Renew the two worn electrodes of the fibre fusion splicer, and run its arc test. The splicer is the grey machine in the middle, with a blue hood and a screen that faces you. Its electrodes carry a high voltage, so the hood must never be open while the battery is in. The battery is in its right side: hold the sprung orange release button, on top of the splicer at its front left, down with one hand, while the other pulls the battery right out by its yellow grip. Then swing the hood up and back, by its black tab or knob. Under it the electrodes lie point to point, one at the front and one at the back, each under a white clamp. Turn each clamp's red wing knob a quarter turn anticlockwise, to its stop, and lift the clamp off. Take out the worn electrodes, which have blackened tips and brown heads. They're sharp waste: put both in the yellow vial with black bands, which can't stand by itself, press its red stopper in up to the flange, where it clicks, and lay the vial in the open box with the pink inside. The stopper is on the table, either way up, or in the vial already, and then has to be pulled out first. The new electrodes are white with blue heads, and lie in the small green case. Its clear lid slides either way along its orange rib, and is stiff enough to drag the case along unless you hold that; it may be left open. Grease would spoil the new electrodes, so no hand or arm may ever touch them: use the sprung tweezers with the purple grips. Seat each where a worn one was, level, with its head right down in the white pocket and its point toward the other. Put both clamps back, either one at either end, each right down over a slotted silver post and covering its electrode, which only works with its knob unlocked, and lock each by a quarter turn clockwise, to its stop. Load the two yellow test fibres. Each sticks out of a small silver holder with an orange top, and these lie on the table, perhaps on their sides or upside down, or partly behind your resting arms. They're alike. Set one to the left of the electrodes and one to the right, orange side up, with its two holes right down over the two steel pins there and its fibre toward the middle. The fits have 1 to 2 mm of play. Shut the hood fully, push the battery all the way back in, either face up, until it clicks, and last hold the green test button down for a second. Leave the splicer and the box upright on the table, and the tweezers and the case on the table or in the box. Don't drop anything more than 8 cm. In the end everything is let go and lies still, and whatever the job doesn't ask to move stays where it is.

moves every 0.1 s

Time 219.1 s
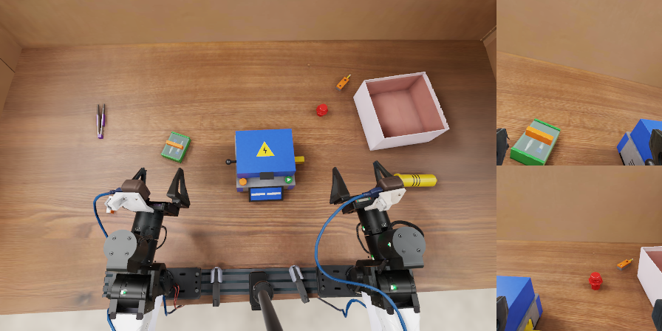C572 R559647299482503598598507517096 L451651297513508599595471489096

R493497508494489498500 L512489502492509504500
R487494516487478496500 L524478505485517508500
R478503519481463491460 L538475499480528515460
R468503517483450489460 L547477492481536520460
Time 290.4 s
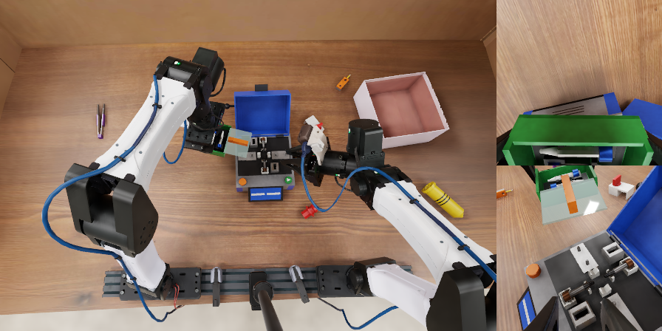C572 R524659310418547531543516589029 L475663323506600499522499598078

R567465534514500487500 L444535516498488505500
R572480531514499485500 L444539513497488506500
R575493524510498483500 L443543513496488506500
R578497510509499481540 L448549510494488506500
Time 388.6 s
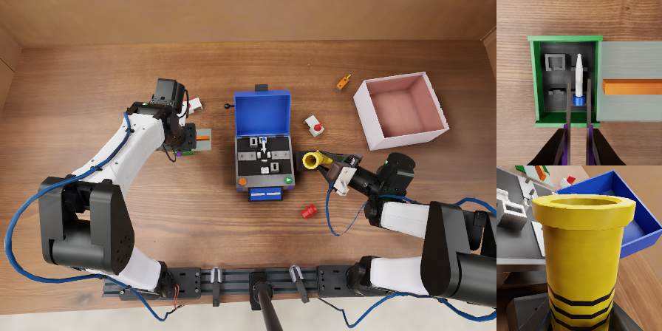C572 R544672313422524558536441573034 L454680325499598519600501503019

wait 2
L500506500
L500511500
L500513498
L499515493497500500500
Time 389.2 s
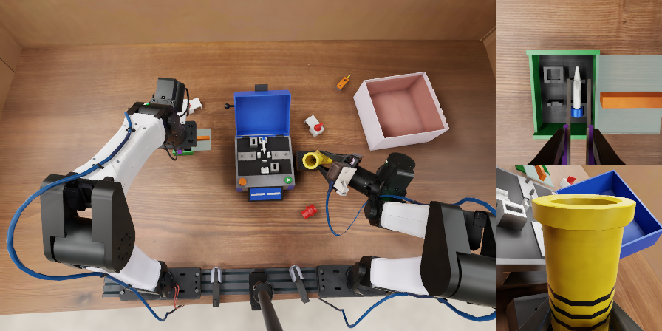C572 R544672313422524558536441573034 L455681327499597522600500503019

L499515491496500501500
L499515489496500501500
L498514488496500501500
L498512488496500501500
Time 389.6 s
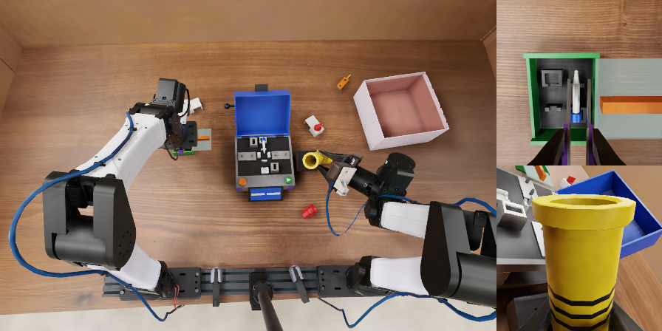C572 R544672313422524558536441573034 L455682328499597522600500503019

L499511488496500501500
L498511488496500501500
L499510488496500501500
L499508491497500501500
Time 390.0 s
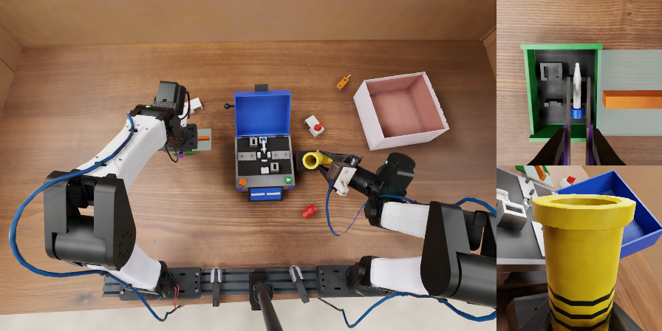C572 R544672313422524558536441573034 L455684326499598521600500503019

L499505494
L500504496
L500502498
hold
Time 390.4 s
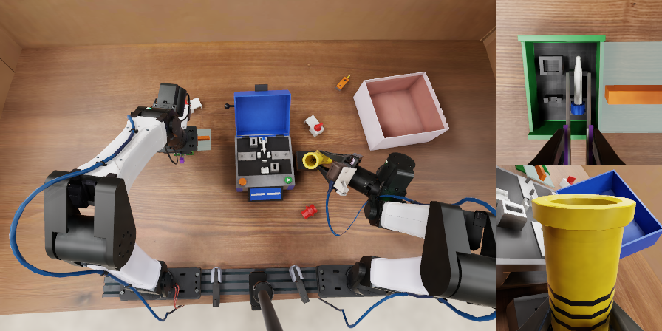C572 R544672313422524558536441573034 L454685325499598519600501503019

hold
L500500499494500499500
L500500499489500499500
L500498503487500498500
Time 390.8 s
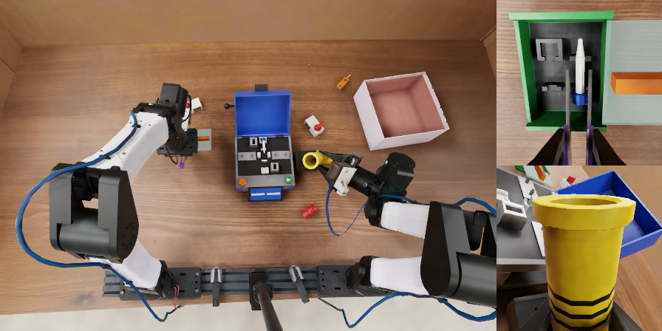C572 R544672313422524558536441573034 L454686322498600509600502503019

L500492510489500497500
L500492510494500497500
L500493510
L500493508
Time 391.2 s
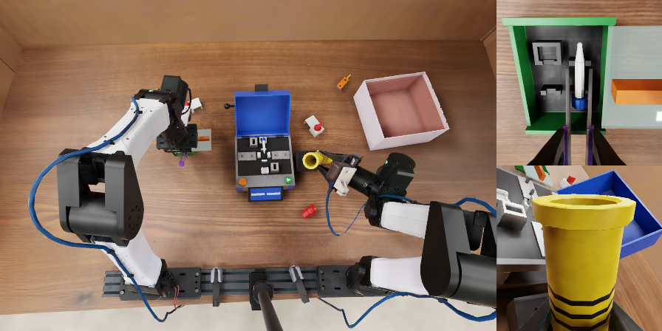C572 R544672313422524558536441573034 L454686323499600500600501503019

L500492508
L500492508
L500493508
L500496505
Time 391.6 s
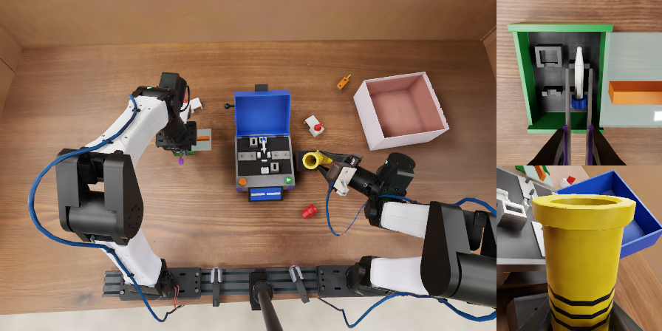C572 R544672313422524558536441573034 L454685324500600501600500503019

L500497503
hold
hold
L500492502502500500500
L500486503504500500500
